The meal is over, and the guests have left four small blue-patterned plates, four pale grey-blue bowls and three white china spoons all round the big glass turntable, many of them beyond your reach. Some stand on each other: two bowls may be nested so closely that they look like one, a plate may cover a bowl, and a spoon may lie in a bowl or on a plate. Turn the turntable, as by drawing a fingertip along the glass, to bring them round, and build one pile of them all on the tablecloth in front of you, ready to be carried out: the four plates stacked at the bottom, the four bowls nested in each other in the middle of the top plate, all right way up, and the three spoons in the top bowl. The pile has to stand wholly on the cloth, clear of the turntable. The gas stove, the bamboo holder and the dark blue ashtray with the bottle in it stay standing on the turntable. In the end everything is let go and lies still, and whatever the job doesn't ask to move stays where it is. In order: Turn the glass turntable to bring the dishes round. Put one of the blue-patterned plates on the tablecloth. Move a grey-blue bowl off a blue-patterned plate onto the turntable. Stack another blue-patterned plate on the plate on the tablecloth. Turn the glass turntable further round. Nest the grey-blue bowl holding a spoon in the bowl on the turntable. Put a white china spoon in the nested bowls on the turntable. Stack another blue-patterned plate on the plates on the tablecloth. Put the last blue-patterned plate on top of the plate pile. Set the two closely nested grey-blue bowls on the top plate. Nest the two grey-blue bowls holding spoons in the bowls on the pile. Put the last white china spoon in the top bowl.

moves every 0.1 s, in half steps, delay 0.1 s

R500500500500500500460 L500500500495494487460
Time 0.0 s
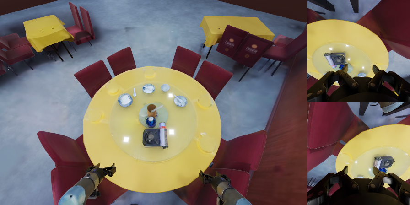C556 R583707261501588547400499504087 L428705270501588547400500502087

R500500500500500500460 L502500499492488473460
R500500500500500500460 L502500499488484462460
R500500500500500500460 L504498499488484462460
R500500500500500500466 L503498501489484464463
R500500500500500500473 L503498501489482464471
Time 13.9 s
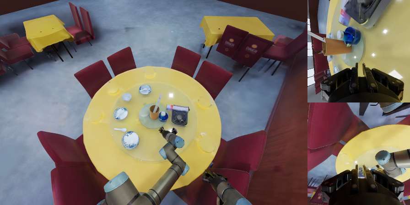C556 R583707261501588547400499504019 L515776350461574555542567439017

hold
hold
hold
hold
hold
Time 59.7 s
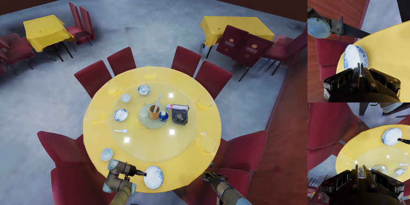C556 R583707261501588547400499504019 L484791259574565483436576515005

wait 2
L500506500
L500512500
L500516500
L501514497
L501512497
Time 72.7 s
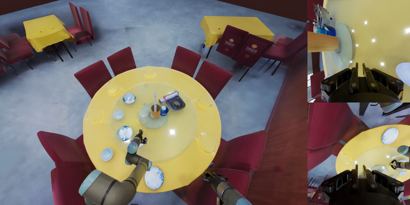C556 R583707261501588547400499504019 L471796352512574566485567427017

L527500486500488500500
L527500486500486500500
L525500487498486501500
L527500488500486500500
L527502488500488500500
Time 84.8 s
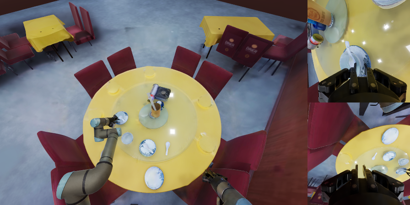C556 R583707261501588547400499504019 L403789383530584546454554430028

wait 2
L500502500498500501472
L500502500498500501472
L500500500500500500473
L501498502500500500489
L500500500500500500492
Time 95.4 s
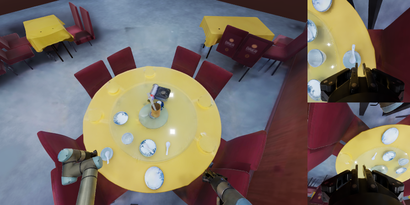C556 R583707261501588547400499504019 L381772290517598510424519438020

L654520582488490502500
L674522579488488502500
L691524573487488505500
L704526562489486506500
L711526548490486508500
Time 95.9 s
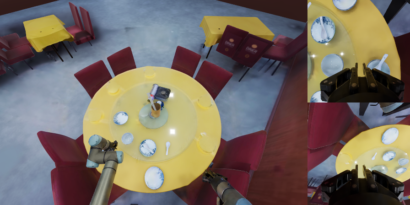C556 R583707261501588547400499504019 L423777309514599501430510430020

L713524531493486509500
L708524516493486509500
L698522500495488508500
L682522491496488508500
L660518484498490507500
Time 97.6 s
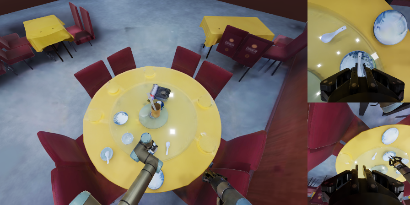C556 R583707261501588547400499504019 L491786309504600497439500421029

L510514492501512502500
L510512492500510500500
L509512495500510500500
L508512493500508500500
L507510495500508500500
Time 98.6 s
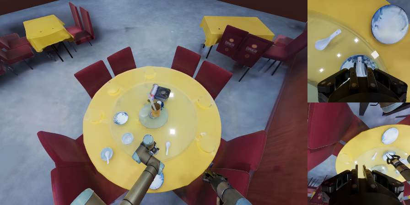C556 R583707261501588547400499504019 L493790307503600497431500428030

L499508498
L501508497
L502506499
L501508497
L499506498
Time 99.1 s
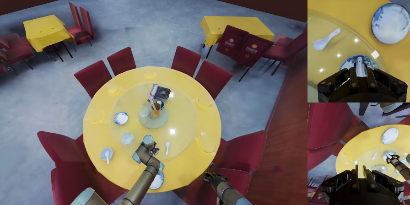C556 R583707261501588547400499504019 L493792307503600497431500428030

L499506498
L500506500
L500508500
L499508498
L499508498
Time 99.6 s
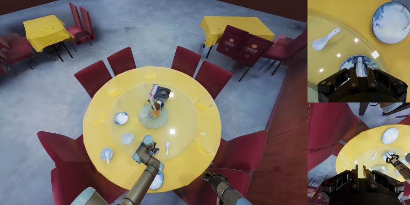C556 R583707261501588547400499504019 L493793307503600497431500428030

L499506498
L502504499
hold
hold
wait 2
L499500498500500500470
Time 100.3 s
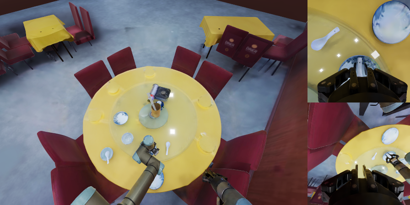C556 R583707261501588547400499504019 L493794307503600497431500428030

L499500498500500500470
L499500498500500500471
L500498500500500500487
L500498500500500500489
L500498500500500500489
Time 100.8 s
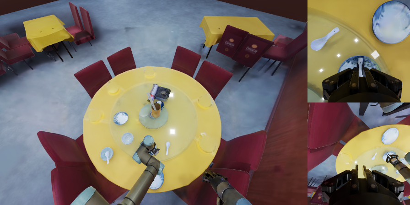C556 R583707261501588547400499504019 L493794307503600497431500428011

L500498500500500500489
hold
L500486500
L501474502
L501454502
L501442502
L500432500
L500432500
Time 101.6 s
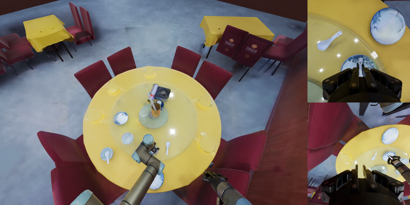C556 R583707261501588547400499504019 L493786307503600497431500428011

L478428497
L456422495
L460446495
L482476498
hold
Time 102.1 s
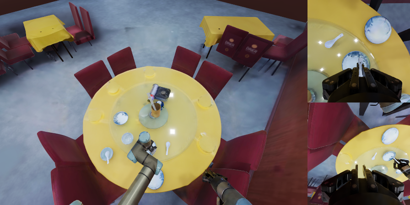C556 R583707261501588547400499504019 L488771306503600497431500428011

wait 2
L484502504498498501490
L446506509495494498490
L388512513490488495490
L334518512486482490490
L294522501483478487490
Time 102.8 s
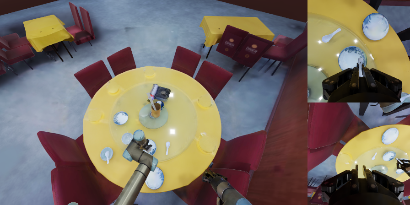C556 R583707261501588547400499504019 L471773308506599492436498423011

L272522488481474483490
L265520469484472478490
L274516453487472477490
L298512442491474476490
L329510439492476479490
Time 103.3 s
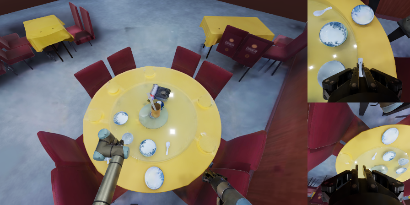C556 R583707261501588547400499504019 L425776302523596484451497413011

L369508446496480482490
L419504466500488489490
L464502483500494494490
L493502494
hold
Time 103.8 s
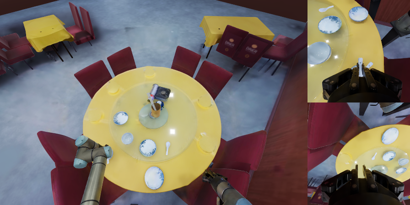C556 R583707261501588547400499504019 L403777293534593485461500408011

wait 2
L500510500
L500518500
L500524500
L500520500
L500518500
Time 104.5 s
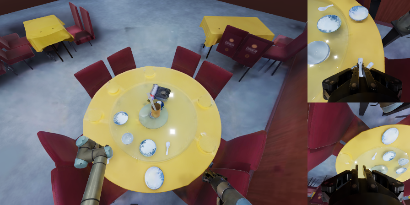C556 R583707261501588547400499504019 L403780293535593485461500408011

L500518500
L500518500
L500516500
L499514498
L499512498
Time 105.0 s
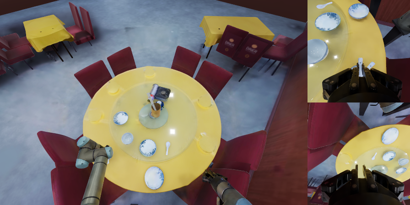C556 R583707261501588547400499504019 L403784293535593485461500408011

L500512500
L500510500
L500510500
L499508498
L500508500
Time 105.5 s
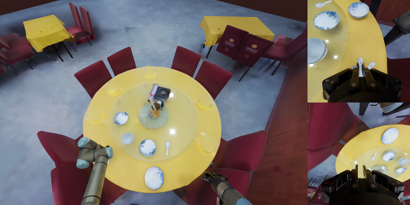C556 R583707261501588547400499504019 L403786293535593485461500408011

L500508500
L500508500
L499508498
L499506498
L500506500
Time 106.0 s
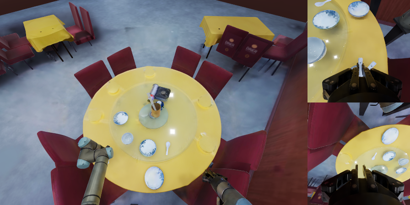C556 R583707261501588547400499504019 L403787293535593485461500408011

L500506500501500502490
L500508500
L499508498
L498506501
L499506498
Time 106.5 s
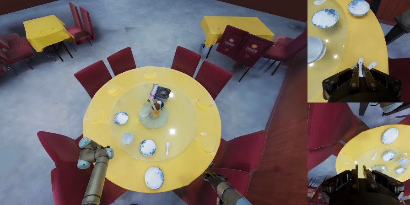C556 R583707261501588547400499504019 L403788293534593486461500408011

L500504500
hold
hold
hold
L498500501500500500514
L498500501500500500513
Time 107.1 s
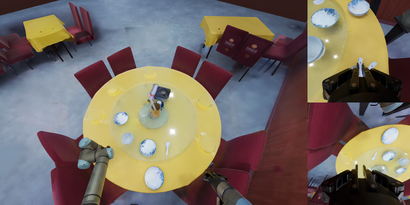C556 R583707261501588547400499504019 L403789293534593486461500408011

L500498500500500500513
L499496498500502500505
L500468500
L498442501
L499402503
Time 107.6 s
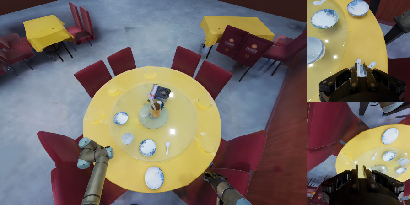C556 R583707261501588547400499504019 L403784293534593485460500408024

L500384500
L500366500
L500368500
L500416500
L500464500
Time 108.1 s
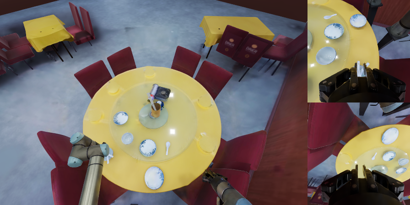C556 R583707261501588547400499504019 L403760293534593485460500408024

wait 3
L498502507
L498508524506498500500
L495518551512498498500
L493528575518496498500
L489538598522496496500
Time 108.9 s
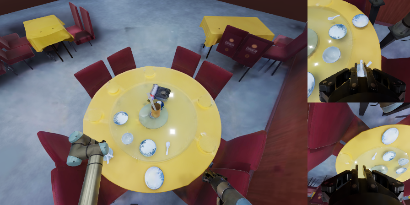C556 R583707261501588547400499504019 L403760301535593491461506408024

L487542616529496498500
L485548629533496497500
L484550636535496496500
L483552640537498495500
L482552638539498496500
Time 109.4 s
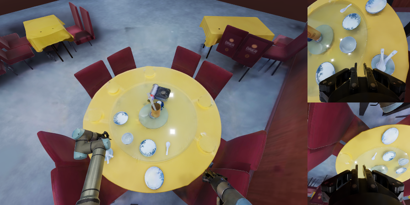C556 R583707261501588547400499504019 L399771329537591516464530411024

L484550631541500496500
L483548623541498496500
L486546614541500496500
L488542600540500498500
L489538587537502497500
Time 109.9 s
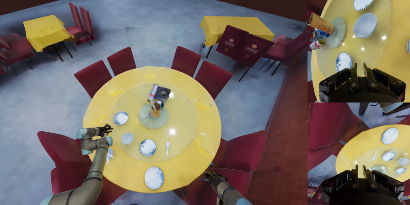C556 R583707261501588547400499504019 L397780355539582542466555424024

L490534572535502498500
L492530558531502497500
L495528544527502499500
L495522534521502499500
L497518522517502500500
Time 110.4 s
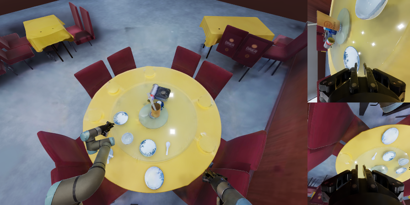C556 R583707261501588547400499504019 L395787369541568561465573441024

L496510512509502501500
L498506505
L498504501
hold
hold
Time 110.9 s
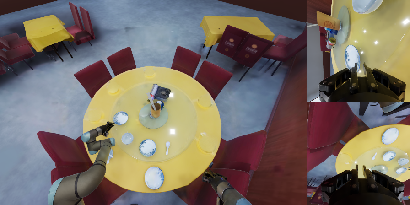C556 R583707261501588547400499504019 L395789371542565564464576446024

hold
L503508503499500498492
L509510507501498497492
L514512508501498497492
L514510508
L510512505
L509510507
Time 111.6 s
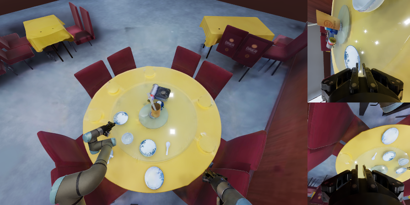C556 R583707261501588547400499504019 L397791373542564564466577446016

L507508508
L505508509
L503508509
L503506508
L505506507
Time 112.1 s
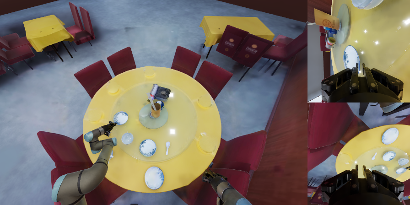C556 R583707261501588547400499504019 L398793374542564564466577446016

L504504505
L505504507
L502504506
L502504506
L501504504
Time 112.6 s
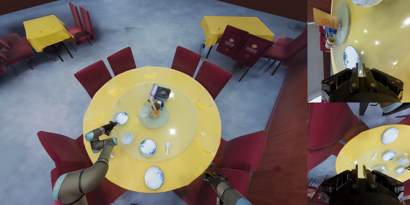C556 R583707261501588547400499504019 L399794375542564564466577446016

L503504503
L503504503
L504504505
L502504506
L502504506
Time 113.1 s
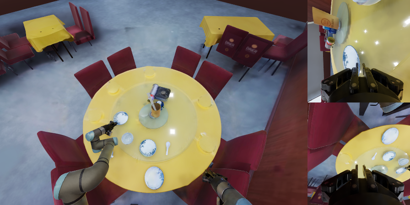C556 R583707261501588547400499504019 L399795376542564564466577446016

L501504504
L504502505
L503502503
hold
hold
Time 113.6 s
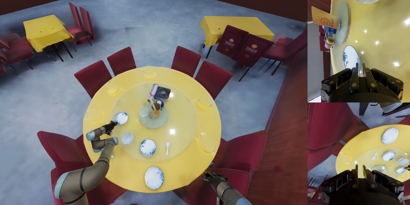C556 R583707261501588547400499504019 L400795377542564565466577446016

hold
hold
L500500500500500500484
L500500500500500500484
L500500500500500500484
L500502500498500501494
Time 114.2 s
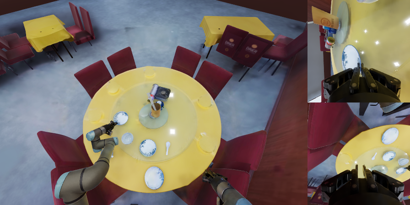C556 R583707261501588547400499504019 L400795377542564565466577446006

L500502500498500501494
L500502500498500501494
hold
hold
L499490498
L499478498
